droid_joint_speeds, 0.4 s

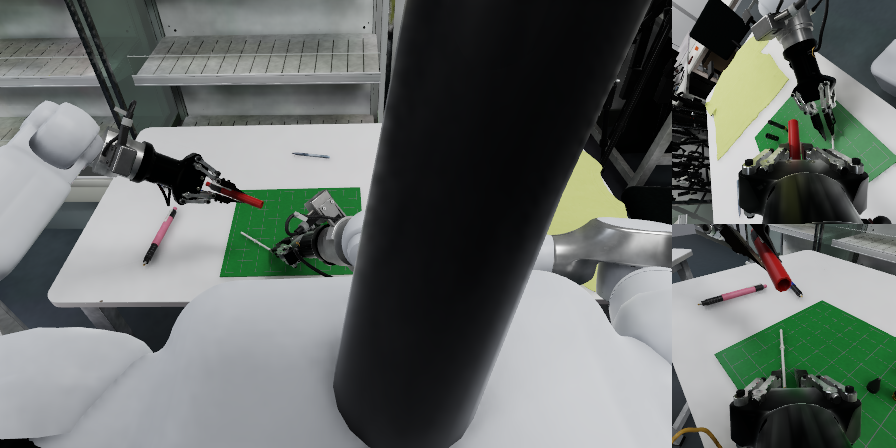R joints -6 62 -54 103 72 -30 26, 494 160 14, 49 62 -60, 78 -62 0, 17. L joints 19 -28 5 -89 -14 -31 71, 509 210 144, 20 -75 -63, -64 39 -66, 15. Camera -102 29 688, 70 1 -71, -2 -100 -3

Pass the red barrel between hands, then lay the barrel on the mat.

[0.63, -0.53, -0.36, 0.11, -0.83, 0.48, -1.31, 0.62, 0.72, 0.13, -0.10, -0.29, 0.51, 0.01, -1.18, 1.00]
